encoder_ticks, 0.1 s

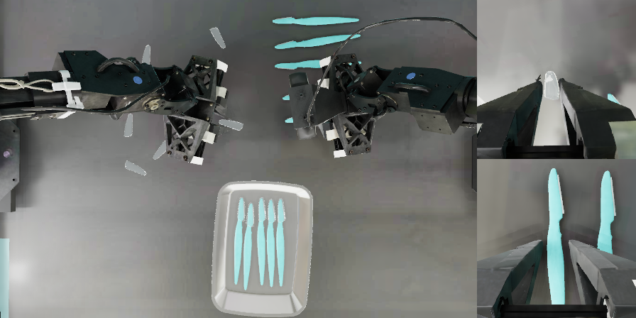R joints -18 8 44 26 22 -51, 76 -126 14, -6 35 -93, 99 16 0, 17. L joints 13 14 26 -22 31 -136, 58 34 47, -11 -39 -92, 97 -24 -1, 12. Camera -12 -9 870, 1 2 -100, 1 -100 -2
1838,2134,2546,2347,2302,1473,17,2195,2204,2348,1800,2398,501,12

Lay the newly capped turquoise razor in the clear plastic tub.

1838,2135,2547,2351,2308,1466,6,2145,2204,2350,1921,2357,259,0
